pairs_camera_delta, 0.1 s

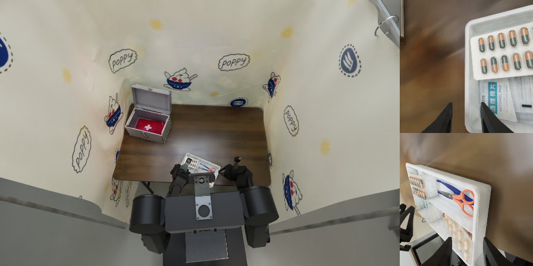R 130 241 1267, -68 14 72, 64 59 49, 31. L -118 212 1287, -9 -20 98, 83 52 18, 29. Camera 1296, 0 -48 -88

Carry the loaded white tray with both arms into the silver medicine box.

R: position x=+0 y=+4 z=+0 rotation rx=-0.1 ry=-0.2 rz=+0.1 | L: grip=+1
